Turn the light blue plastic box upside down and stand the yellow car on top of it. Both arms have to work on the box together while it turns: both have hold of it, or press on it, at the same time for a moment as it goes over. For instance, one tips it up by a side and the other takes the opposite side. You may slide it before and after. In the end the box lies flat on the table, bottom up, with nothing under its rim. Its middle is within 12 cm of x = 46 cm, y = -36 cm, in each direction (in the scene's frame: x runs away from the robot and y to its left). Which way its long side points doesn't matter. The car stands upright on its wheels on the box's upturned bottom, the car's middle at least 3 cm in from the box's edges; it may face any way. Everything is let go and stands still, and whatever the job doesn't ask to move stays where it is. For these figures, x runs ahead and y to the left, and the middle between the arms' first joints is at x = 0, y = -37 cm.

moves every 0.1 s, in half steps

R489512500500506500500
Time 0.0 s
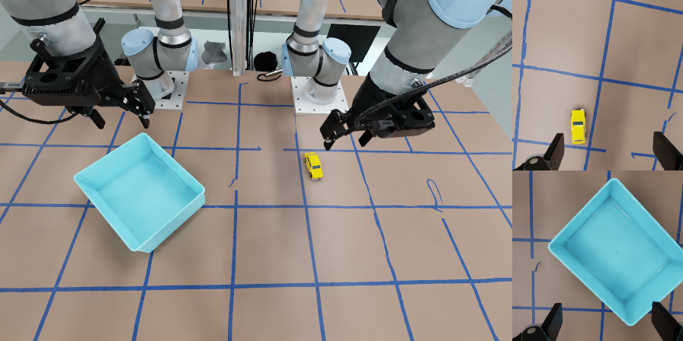C560 R433599325500600497400500494088 L554605323494600497402494480088

R457544500499518498500
R411592504500538496500
R364642517500560494500
R325688537501580493500
R355656536501568493500
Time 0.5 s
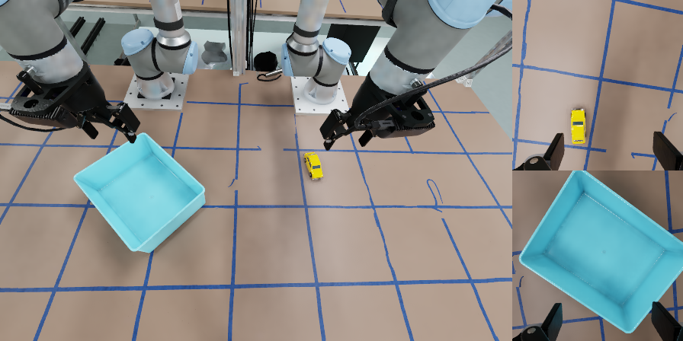C560 R419614326502600497401502515088 L554605323494600497402494480088

R345674559501576493500
R350680581501580493500
R353688601499584492500
R390646584500566494500
R409628585500560494500
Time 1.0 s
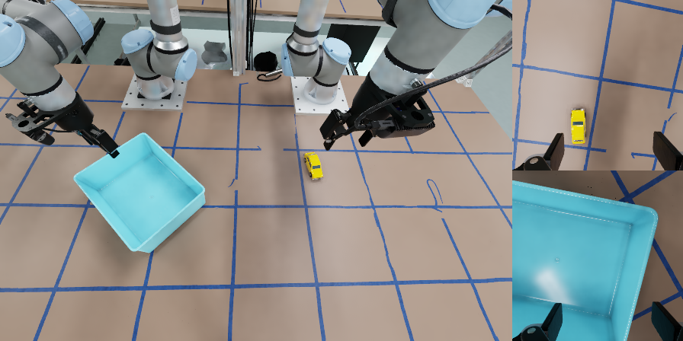C560 R397640337504600496415506553088 L554605323494600497402494480087

R437594569500546496500
R460564549499532498500
R476540531499520498500
R487520516500510500500
R494510507
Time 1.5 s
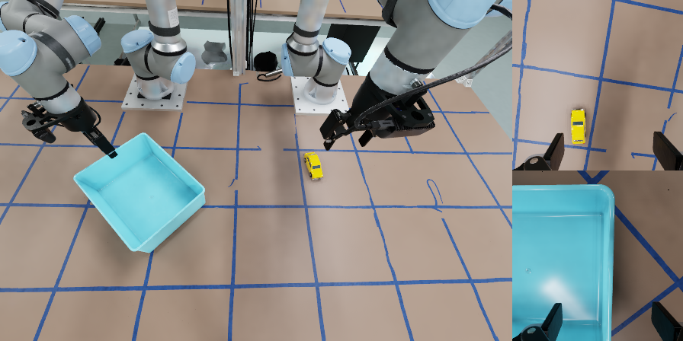C560 R391650345505600496425507565088 L554605323494600497402494480087

R497504503
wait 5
R500504500
R500512500
R499516498
R500520500
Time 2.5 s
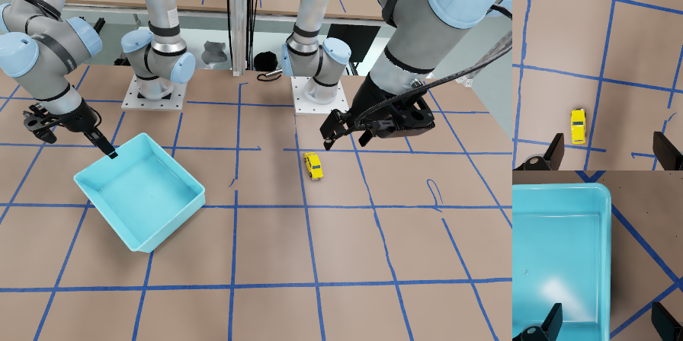C560 R391651345505600496425507566088 L554605323494600497402494480087

R500520500499500498460
R500520500499500498460
R500520500500500500460
R502518499
R502516499500500500460
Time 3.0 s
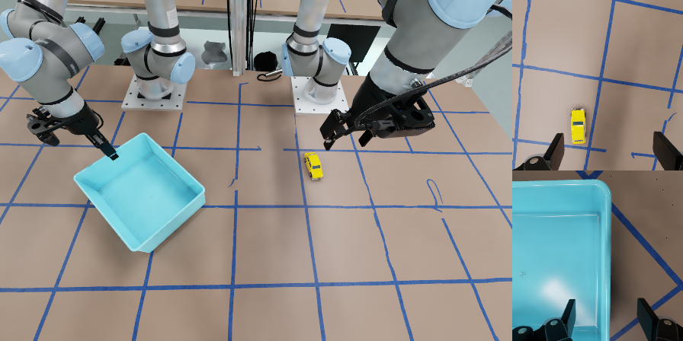C560 R390654345505600495425507566057 L554605323494600497402494480087

R502514499500500500472
R502512499500500500487
R502512499500500500489
R502512499500500500493
R502510499
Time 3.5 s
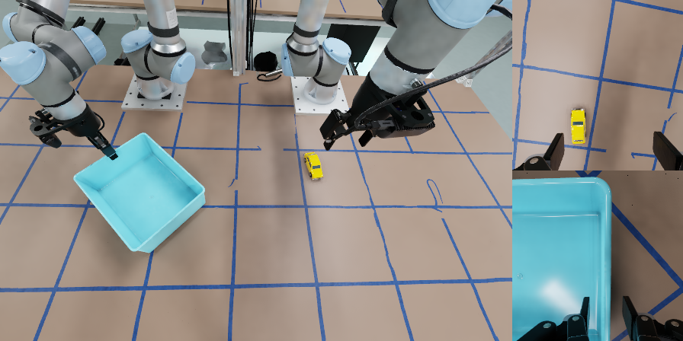C560 R390656345505600495425507566037 L554605323494600497402494480087

R502510499
R503510501
R503510501
R503510501
R502510499
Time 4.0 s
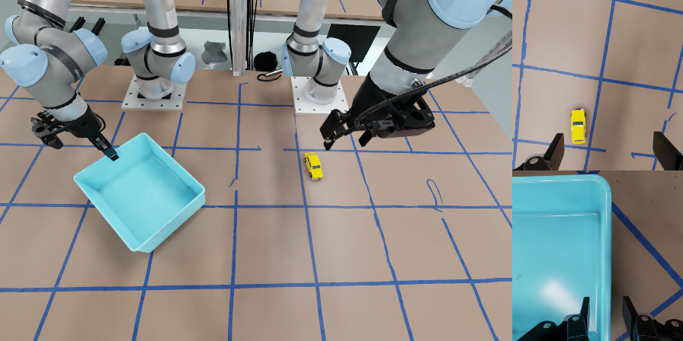C560 R390657345505600495425507566037 L554605323494600497402494480087

R502510499
R502510499
R502510499
R503508501
R503506501502498499464
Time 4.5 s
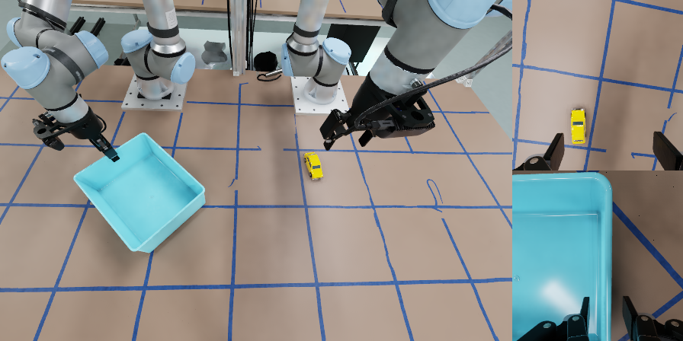C560 R390658345505600495425507566037 L554605323494600497402494480087

R503504501502498499464
R502502499502498499464
hold
R500500500500500500473
R500500500500500500488
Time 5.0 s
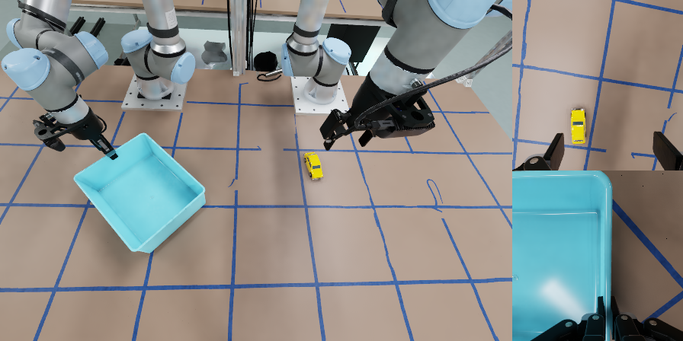C560 R391659345505600496425507566008 L554605323494600497402494480087

R500500500500500500492
R500500500500500500492
R500500500500500500492
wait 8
R507498491500496500492 L497504497498504501460
R514498481500492500492 L491508495497506503460
R521496472500486500492 L488512492495510504460
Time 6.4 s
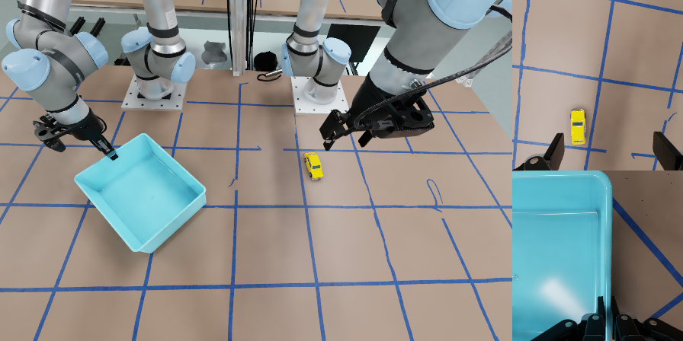C560 R391659344505600496424507565008 L553606323494600496402493481080

R524496469500486500492 L485512491495510504490
R525498466500484500492 L480518489493514505460
R527498465500484500492 L476522484494516507460
R527500465500484500492 L471526482492518507460
R527500465500484500492 L470528480492518507460
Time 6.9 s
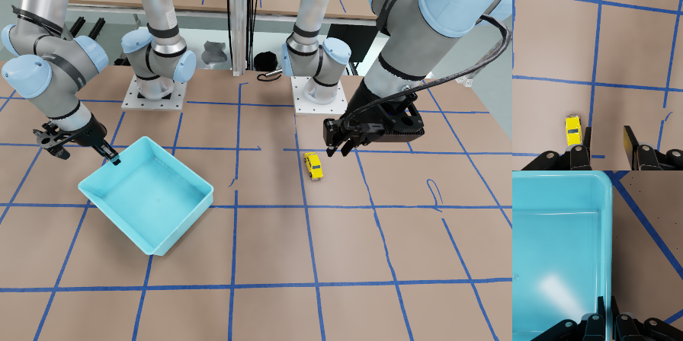C560 R395658339505600496419507559008 L550608321491599494401490489028

R526500463500484500492 L468530479490520508464
R528500463500482500492 L468530479490520508479
R528500463500482500492 L466532479490522508491
R529500464500484500492 L466532479490522508493
R529500464500484500492 L466532479490522508500
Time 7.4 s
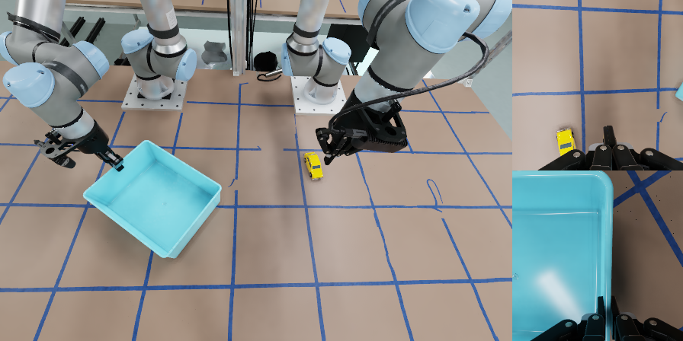C560 R399658333506600497414507551008 L546613318486598490401486500000

R529500464500484500492 L465532478490522508500
R529500464500484500492 L465532478490522508500
R529500464500484500492 L467530477491522510500
R529500464500484500492 L468530479491522510500
R529500464500484500492 L468530479491522510500
